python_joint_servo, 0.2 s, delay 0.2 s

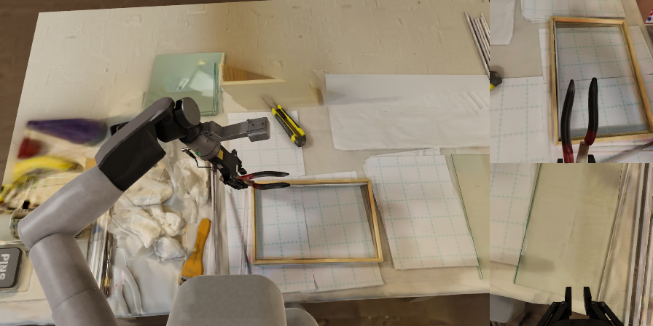R joints 49 119 -78 -62 63 19 73, 178 -703 68, 42 17 -89, 12 -98 -13, 14. L joints -90 30 81 -84 -34 50 -76, 423 -15 101, -14 -47 -87, -99 8 12, 33. Camera 8 -13 1038, 44 -1 -90, -5 -100 -1
right.servo_j([0.848, 2.077, -1.356, -1.079, 1.092, 0.330, 1.277])
right.gripper.move(0.014)
left.servo_j([-1.570, 0.516, 1.408, -1.467, -0.593, 0.881, -1.330])
left.gripper.move(0.033)

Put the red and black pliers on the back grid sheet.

right.servo_j([0.806, 2.105, -1.458, -0.980, 1.126, 0.209, 1.295])
right.gripper.move(0.013)
left.servo_j([-1.705, 0.383, 1.580, -1.372, -0.641, 0.993, -1.256])
left.gripper.move(0.000)
